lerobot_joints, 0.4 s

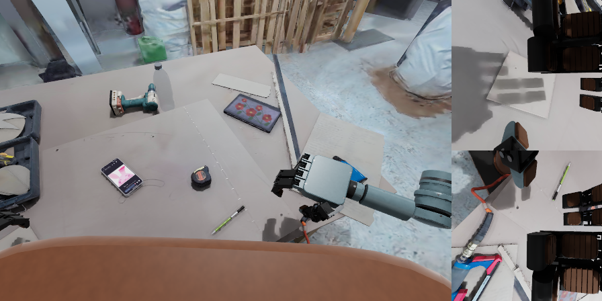R joints 151 -34 -5 103 -144 -21 17, 325 -198 143, 2 -2 -100, -77 -64 0, 58, tips -74 -68 112, -85 -135 118, -63 -149 116, -14 -81 61, 5 -92 52. L joints -76 -3 -151 -106 -66 -117 44, 178 562 77, -4 13 -99, 99 13 -3, 97, tips -76 61 116, -97 171 112, -73 183 109, -12 82 61, 8 92 53. Torso joints 229. Base. Camera 60 -2 687, 61 -1 -79, 3 -100 3
{"right_j1.pos": 150.6, "right_j2.pos": -34.4, "right_j3.pos": -5.3, "right_j4.pos": 102.6, "right_j5.pos": -144.0, "right_j6.pos": -21.0, "right_j7.pos": 16.7, "right_grip.pos": 40, "right_thumb_x.pos": -73.8, "right_thumb_y.pos": -68.0, "right_thumb_z.pos": 112.2, "right_index_x.pos": -85.2, "right_index_y.pos": -134.7, "right_index_z.pos": 118.3, "right_middle_x.pos": -63.3, "right_middle_y.pos": -149.2, "right_middle_z.pos": 115.9, "right_ring_x.pos": -14.2, "right_ring_y.pos": -81.3, "right_ring_z.pos": 60.9, "right_little_x.pos": 5.5, "right_little_y.pos": -91.7, "right_little_z.pos": 52.3, "left_j1.pos": -76.2, "left_j2.pos": -3.0, "left_j3.pos": -150.7, "left_j4.pos": -105.6, "left_j5.pos": -65.8, "left_j6.pos": -117.5, "left_j7.pos": 43.9, "left_grip.pos": 66, "left_thumb_x.pos": -76.1, "left_thumb_y.pos": 61.2, "left_thumb_z.pos": 115.6, "left_index_x.pos": -96.8, "left_index_y.pos": 170.7, "left_index_z.pos": 112.3, "left_middle_x.pos": -72.8, "left_middle_y.pos": 183.2, "left_middle_z.pos": 109.1, "left_ring_x.pos": -12.0, "left_ring_y.pos": 82.2, "left_ring_z.pos": 60.9, "left_little_x.pos": 8.4, "left_little_y.pos": 91.5, "left_little_z.pos": 52.8, "t1.pos": 229.1, "forward.pos": 0.0, "left.pos": 0.0, "turn_left.pos": 0.0}

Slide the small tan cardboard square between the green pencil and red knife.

{"right_j1.pos": 150.6, "right_j2.pos": -34.4, "right_j3.pos": -5.3, "right_j4.pos": 102.6, "right_j5.pos": -144.0, "right_j6.pos": -21.0, "right_j7.pos": 16.7, "right_grip.pos": 41, "right_thumb_x.pos": -73.7, "right_thumb_y.pos": -68.2, "right_thumb_z.pos": 112.1, "right_index_x.pos": -84.9, "right_index_y.pos": -134.2, "right_index_z.pos": 118.2, "right_middle_x.pos": -63.0, "right_middle_y.pos": -148.6, "right_middle_z.pos": 115.9, "right_ring_x.pos": -14.2, "right_ring_y.pos": -81.6, "right_ring_z.pos": 61.7, "right_little_x.pos": 5.5, "right_little_y.pos": -91.9, "right_little_z.pos": 52.8, "left_j1.pos": -77.9, "left_j2.pos": -4.6, "left_j3.pos": -150.5, "left_j4.pos": -92.1, "left_j5.pos": -75.2, "left_j6.pos": -119.0, "left_j7.pos": 28.3, "left_grip.pos": 68, "left_thumb_x.pos": -75.9, "left_thumb_y.pos": 61.3, "left_thumb_z.pos": 115.5, "left_index_x.pos": -96.5, "left_index_y.pos": 170.0, "left_index_z.pos": 112.5, "left_middle_x.pos": -72.5, "left_middle_y.pos": 182.5, "left_middle_z.pos": 109.3, "left_ring_x.pos": -12.0, "left_ring_y.pos": 82.2, "left_ring_z.pos": 60.9, "left_little_x.pos": 8.4, "left_little_y.pos": 91.5, "left_little_z.pos": 52.7, "t1.pos": 229.1, "forward.pos": 0.0, "left.pos": 0.0, "turn_left.pos": 0.0}
